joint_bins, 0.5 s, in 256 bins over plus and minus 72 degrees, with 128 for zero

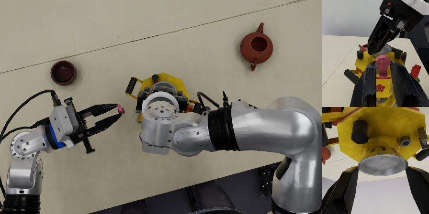R joints -128 -34 102 -13 2 23 74, 302 -9 183, 49 -16 -86, 34 94 1, 55. L joints -34 64 -23 3 -66 1 -65, 285 91 200, 18 -98 -1, -98 -18 1, 15. Camera 139 34 833, 21 -5 -98, -22 -97 0

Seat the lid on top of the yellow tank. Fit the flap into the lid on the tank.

128 128 128 128 128 127 128 225 128 128 128 128 128 128 128 0
